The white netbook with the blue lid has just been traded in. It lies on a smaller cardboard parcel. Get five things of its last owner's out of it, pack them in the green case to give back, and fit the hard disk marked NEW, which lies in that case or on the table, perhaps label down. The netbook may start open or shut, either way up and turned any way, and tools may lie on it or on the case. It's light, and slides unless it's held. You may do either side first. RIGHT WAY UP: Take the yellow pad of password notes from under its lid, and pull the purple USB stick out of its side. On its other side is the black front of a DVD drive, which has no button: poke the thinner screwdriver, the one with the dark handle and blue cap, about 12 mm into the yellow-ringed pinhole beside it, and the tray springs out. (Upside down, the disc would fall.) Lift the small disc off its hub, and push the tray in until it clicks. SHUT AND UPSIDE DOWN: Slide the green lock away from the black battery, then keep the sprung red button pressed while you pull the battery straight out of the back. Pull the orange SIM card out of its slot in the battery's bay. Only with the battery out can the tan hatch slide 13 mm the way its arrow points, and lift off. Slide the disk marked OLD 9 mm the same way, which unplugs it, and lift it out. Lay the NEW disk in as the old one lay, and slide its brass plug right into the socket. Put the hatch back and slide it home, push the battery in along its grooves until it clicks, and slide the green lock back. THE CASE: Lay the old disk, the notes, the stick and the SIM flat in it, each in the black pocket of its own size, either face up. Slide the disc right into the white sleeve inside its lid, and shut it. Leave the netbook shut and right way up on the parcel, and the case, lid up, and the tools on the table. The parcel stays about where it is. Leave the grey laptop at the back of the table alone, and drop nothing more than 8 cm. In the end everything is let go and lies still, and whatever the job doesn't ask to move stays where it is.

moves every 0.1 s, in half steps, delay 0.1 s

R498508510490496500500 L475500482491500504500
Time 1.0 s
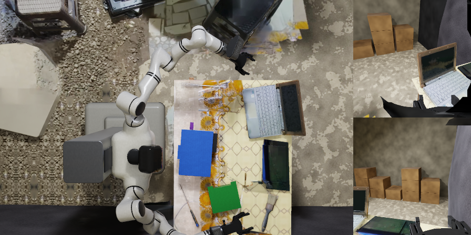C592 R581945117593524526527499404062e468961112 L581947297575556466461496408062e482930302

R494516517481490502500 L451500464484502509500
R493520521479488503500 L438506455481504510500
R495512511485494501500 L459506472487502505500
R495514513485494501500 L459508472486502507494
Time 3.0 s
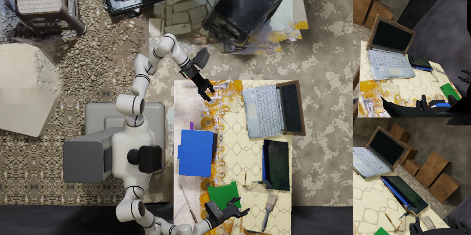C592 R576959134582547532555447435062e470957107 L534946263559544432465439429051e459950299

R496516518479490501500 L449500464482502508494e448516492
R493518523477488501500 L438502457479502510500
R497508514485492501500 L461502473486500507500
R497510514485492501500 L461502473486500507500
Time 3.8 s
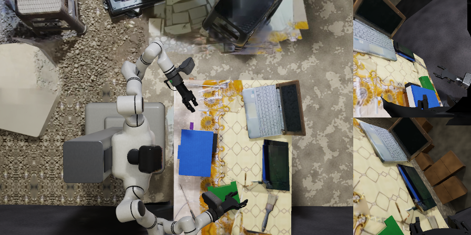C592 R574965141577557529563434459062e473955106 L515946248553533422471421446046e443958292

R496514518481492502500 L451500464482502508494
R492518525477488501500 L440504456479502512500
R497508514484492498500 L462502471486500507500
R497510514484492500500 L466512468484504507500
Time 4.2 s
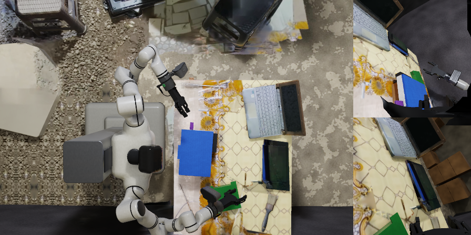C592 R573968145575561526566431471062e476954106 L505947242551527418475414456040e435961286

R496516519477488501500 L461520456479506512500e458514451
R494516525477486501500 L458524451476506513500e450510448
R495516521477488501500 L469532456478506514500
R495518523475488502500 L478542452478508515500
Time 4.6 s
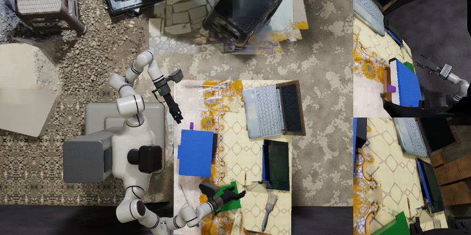C592 R572971148573564523568428485062e478952107 L498950234546521413479408467040e429963278

R495516523475488501500 L484542455480508514500
R495514521475488501500 L485542456480508514500e474500469
R493516521477488501500 L486546454480510514500e471494481
R495514523479488501500 L490548465484506517500
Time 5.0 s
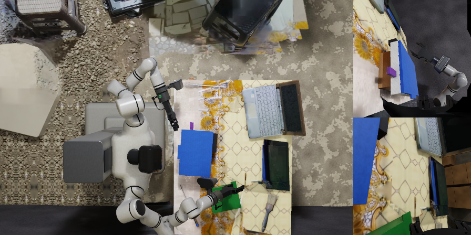C592 R570976153570569516569428505062e483950109 L494960223536511407487402483040e426965268

R497510514485494501500 L495528478490504510500
R501502506494498501500 L494522480490504506500
L495522478490506506500e485492511
L495522478490506508500e481488518
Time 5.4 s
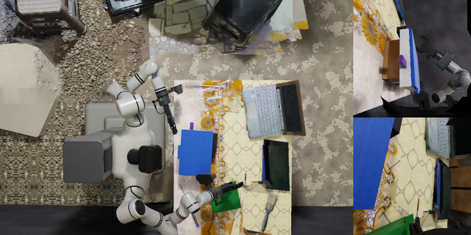C592 R570977155569571513569429514062e485949111 L492966217531506405493401492040e424965266

L496522491494502507500
L496516489495502505500
L496512489495502505500e491492514
L496510489e487488520
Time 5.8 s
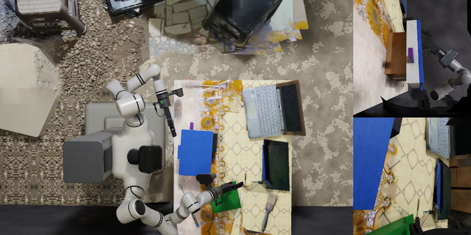C592 R570977155569571513570430514062e486949111 L491970214529502404497400497040e423964268

L498514498499500504500
L497512493497502503500
L497510493495502503500
L499504496e497494514
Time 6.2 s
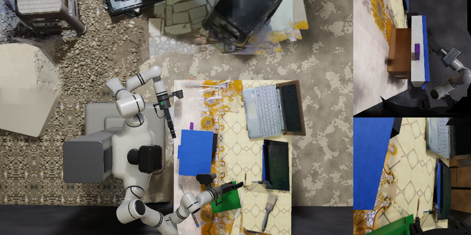C592 R570977155569571513570430514062e486949111 L491972213528501404499400499040e422963270

Le494492515
hold
hold
hold
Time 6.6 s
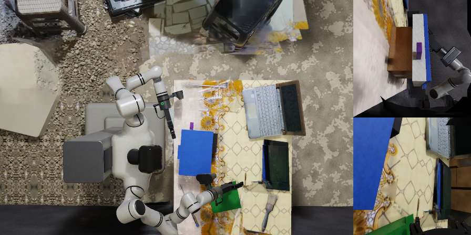C592 R570977155569571513570430514062e485950111 L491972212527500404500400500040e422963271

hold
R493522496500498500500 L502506490500500500495
R488546491 L506510481500500500495
R486558491 L509510477500498500492
R493550494 L509510477500498500495e495496505
R504538499 L510510476500498500492e493494511
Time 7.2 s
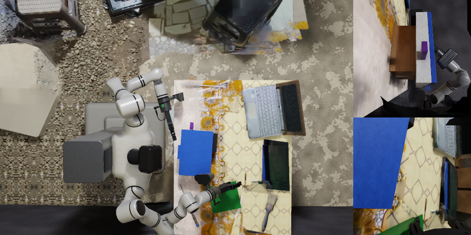C592 R568985154569571514569429515062e480953110 L492974209528500404500400500033e422963270

R512532503 L508512481502498500494
R519520506 L509510479500500500492
R519516506 L509510477500500500494
R515496506 L506504485e499496512
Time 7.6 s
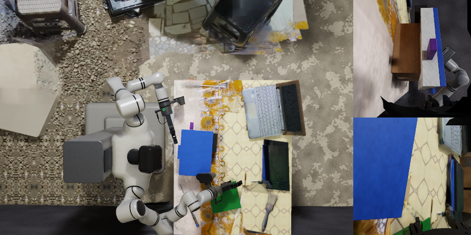C592 R571991154569571514570430514062e478955111 L493977204528500404500400500025e421963271

R509482506 L501500494e495490521
R504466499e516480485
R505454497e519474482
R506446491
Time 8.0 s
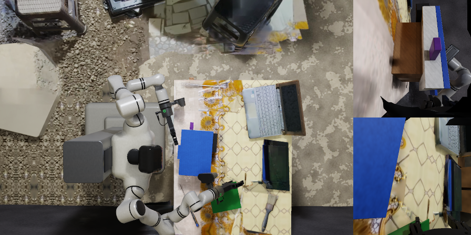C592 R572987154568572514570430514062e481952110 L494977203528500404501400500022e421962273

R507452489 Le498492516
R507458489 Le498492520
R503476495
R503480495
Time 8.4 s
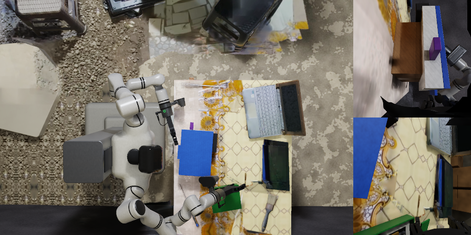C592 R573980152568572514570430514062e485948108 L494977203528500404500400500022e421961274

R501480494
R504478493
R503482495
R503482495 Le499494514
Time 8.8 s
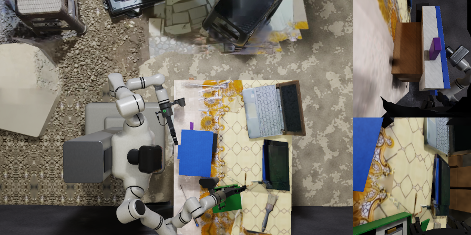C592 R573976150568572514570430514062e486946107 L494977203528500404500400500022e421961275

R504482493 Le498492516
R504482493
R503486497
R502492498
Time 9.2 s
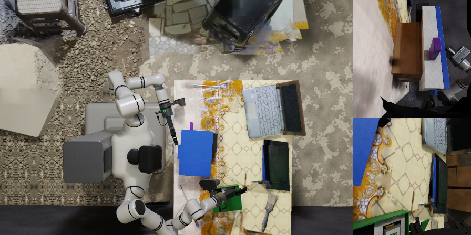C592 R573974149569571514570430514062e487944106 L494977203528500404500400500022e421960277

R502496500
hold
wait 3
R500500502504508482500 L506500485
R497502503507516469500 L509500469
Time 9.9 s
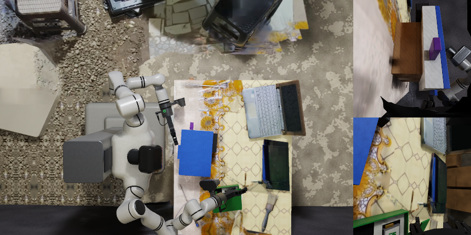C592 R574972149571569513568428513062e485945106 L494977203528501404500400500022e421960277

R492514506508510467500 L510498467
R497512503506504466500 L508498473
R500510498506502466500 L506500485500500500478
R502504498506500466500 L503500495500500500478e504496511
